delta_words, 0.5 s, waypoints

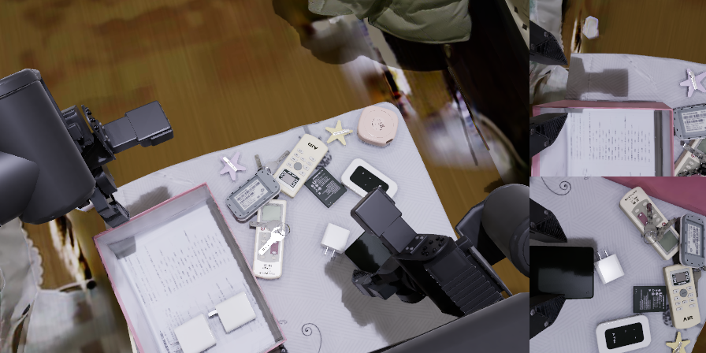R 177 803 114, -18 96 20, 72 0 69, 60. L -232 752 200, 0 100 -1, 46 -1 -89, 58. Camera 905, 0 95 30, 100 0 0

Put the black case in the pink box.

R left 183 up 41 near 70 ccw 8 tipleft 1 close 18 L right 0 open 1
